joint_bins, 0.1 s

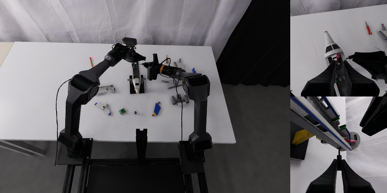R joints 6 130 -77 -65 -42 -26, 506 -41 103, 56 75 -35, 49 4 87, 9. L joints -32 121 -106 5 42 -20, 498 27 167, 55 -23 -81, -25 -96 10, 15. Camera -191 -29 918, 49 -1 -87, 2 -100 2

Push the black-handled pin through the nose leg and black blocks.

128 128 128 128 128 128 0 128 128 128 128 128 128 35
